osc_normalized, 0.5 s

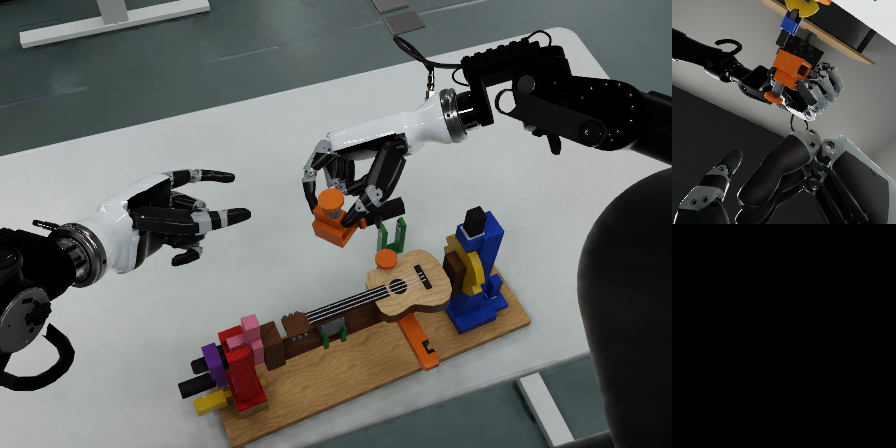R 413 64 253, -67 74 -10, 74 65 -16, 31, tips -46 121 179, -51 175 197, -52 124 145, -72 130 134, -91 136 124. L 429 157 295, 10 -99 14, 88 2 -47, 82, tips 50 92 184, 50 204 191, 55 125 144, 76 130 135, 96 133 126. Camera -14 172 858, 56 -15 -82, -26 -97 0

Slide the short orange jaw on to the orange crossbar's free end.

[0.000, 0.000, 0.000, 0.000, 0.000, 0.000, 1.00, 0.000, 0.000, 0.000, 0.000, 0.000, 0.000, 0.000, 0.000, 0.000, 0.000, 0.000, 0.000, 0.000, 0.000, 0.000, -0.044, -0.109, -0.022, -0.272, 0.406, 0.277, -0.88, 0.000, 0.000, 0.000, 0.000, 0.000, 0.000, 0.000, 0.000, 0.000, 0.000, 0.000, 0.000, 0.000, 0.000, 0.000]
